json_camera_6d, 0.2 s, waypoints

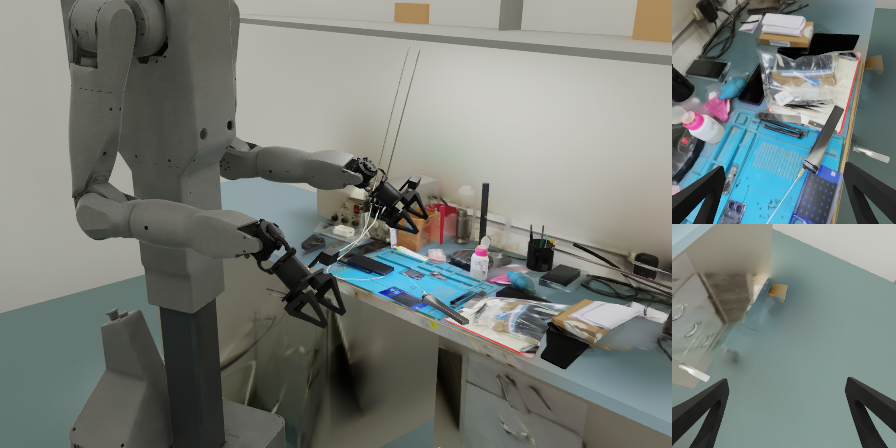R -9 188 1390, 68 72 -16, -41 19 -89, 89. L 232 -3 1890, 75 66 -1, -41 46 -79, 89. Base. Camera 879, 0 -94 -34
{"right": {"position": [-0.009, 0.188, 1.390], "rotation": [0.611, -0.668, -0.424, -0.413, 0.188, -0.891], "gripper": 0.089}, "left": {"position": [0.232, -0.003, 1.890], "rotation": [0.512, -0.599, -0.615, -0.414, 0.456, -0.788], "gripper": 0.089}, "base": [0.000, 0.000, 0.000]}

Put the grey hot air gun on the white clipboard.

{"right": {"position": [-0.009, 0.188, 1.390], "rotation": [0.611, -0.668, -0.424, -0.413, 0.188, -0.891], "gripper": 0.089}, "left": {"position": [0.232, -0.003, 1.890], "rotation": [0.512, -0.599, -0.615, -0.414, 0.456, -0.788], "gripper": 0.089}, "base": [0.010, -0.001, -0.001]}
